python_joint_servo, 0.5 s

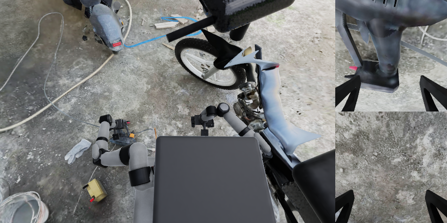R joints -28 63 -28 -125 -25 -53 -92, 358 -172 290, -1 0 -100, 0 100 0, 89. L joints -12 51 -10 -82 -114 -61 -14, 436 419 97, 23 4 -97, -20 98 0, 75. Camera -151 46 1407, 48 0 -88, 0 -100 0
right.servo_j([-0.482, 1.100, -0.496, -2.175, -0.445, -0.929, -1.603])
right.gripper.move(0.089)
left.servo_j([-0.212, 0.885, -0.170, -1.424, -1.983, -1.071, -0.236])
left.gripper.move(0.075)

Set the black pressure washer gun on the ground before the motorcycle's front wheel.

left.servo_j([-0.217, 0.812, -0.208, -1.340, -2.073, -0.971, -0.199])
left.gripper.move(0.077)
